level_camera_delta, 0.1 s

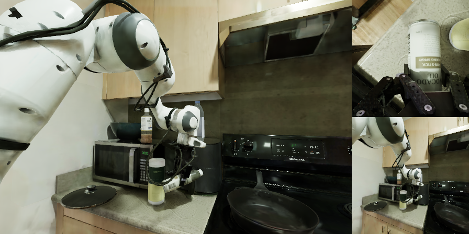R 17 255 724, -18 98 -5, -38 -2 92, 51. Camera 394, 0 -5 100, 100 -1 0

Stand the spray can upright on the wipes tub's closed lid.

R480425492514493457460
